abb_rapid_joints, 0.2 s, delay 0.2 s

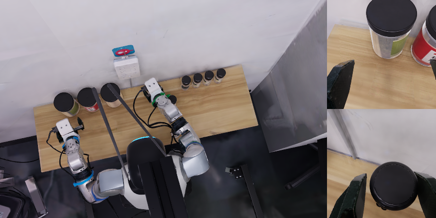R joints -39 -6 16 16 16 45 -7, 381 -50 95, 73 26 -63, 34 -94 0, 46. L joints -3 27 30 -25 -31 62 3, 281 308 154, 81 16 -57, 19 -98 0, 79. Camera -51 -25 1507, 22 -5 -97, -21 -98 0
T_ROB_R: MoveAbsJ [-39.5,-6.0,15.5,15.7,16.2,45.4,-6.8], vmax, fine, tool0;
T_ROB_R: g_MoveTo 46.3;
T_ROB_L: MoveAbsJ [-3.1,27.0,29.6,-25.5,-31.4,61.7,2.8], vmax, fine, tool0;
T_ROB_L: g_MoveTo 79.1;

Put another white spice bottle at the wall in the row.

T_ROB_R: MoveAbsJ [-30.1,-8.6,12.8,-11.2,19.4,62.9,-11.3], vmax, fine, tool0;
T_ROB_R: g_MoveTo 45.1;
T_ROB_L: g_MoveTo 79.8;
